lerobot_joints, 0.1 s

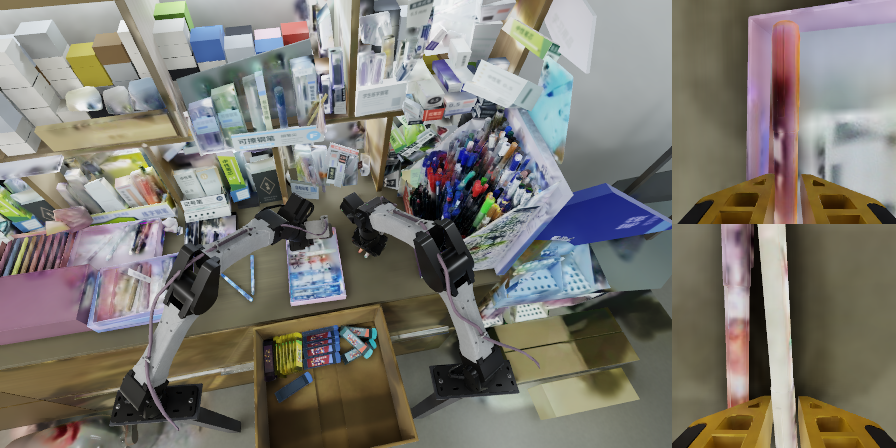R joints 32 133 102 -56 11 71, 403 -186 13, 14 -12 -98, -63 -77 1, 12. L joints -41 144 119 -36 2 47, 452 6 30, 36 -34 -87, -93 -9 -35, 11. Camera -144 -43 997, 55 -3 -83, -7 -100 -1
{"right_j1.pos": 31.7, "right_j2.pos": 132.9, "right_j3.pos": 102.5, "right_j4.pos": -56.3, "right_j5.pos": 10.7, "right_j6.pos": 70.6, "right_grip.pos": 12, "left_j1.pos": -40.9, "left_j2.pos": 143.8, "left_j3.pos": 118.9, "left_j4.pos": -35.9, "left_j5.pos": 1.8, "left_j6.pos": 47.3, "left_grip.pos": 12}

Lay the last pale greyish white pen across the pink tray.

{"right_j1.pos": 31.6, "right_j2.pos": 132.7, "right_j3.pos": 102.6, "right_j4.pos": -56.3, "right_j5.pos": 10.5, "right_j6.pos": 70.6, "right_grip.pos": 13, "left_j1.pos": -40.8, "left_j2.pos": 144.0, "left_j3.pos": 119.4, "left_j4.pos": -36.4, "left_j5.pos": 2.0, "left_j6.pos": 47.4, "left_grip.pos": 6}
